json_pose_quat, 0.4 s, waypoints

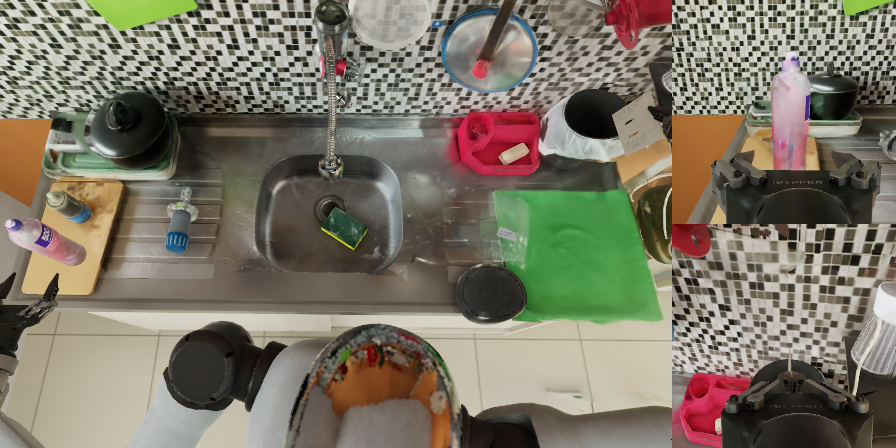R 723 -423 420, 75 38 -53, 45 -89 0, 1. L 36 733 244, 92 28 -26, 29 -96 0, 93. Camera 26 38 1139, 34 11 -94, 30 -95 0
{"right": {"position": [0.723, -0.423, 0.420], "rotation": [0.112, -0.851, -0.205, -0.470], "gripper": 0.001}, "left": {"position": [0.036, 0.733, 0.244], "rotation": [0.091, -0.785, -0.115, -0.602], "gripper": 0.093}}

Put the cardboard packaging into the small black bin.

{"right": {"position": [0.795, -0.386, 0.408], "rotation": [0.106, -0.864, -0.208, -0.446], "gripper": 0.000}, "left": {"rotation": [0.091, -0.786, -0.115, -0.601]}}
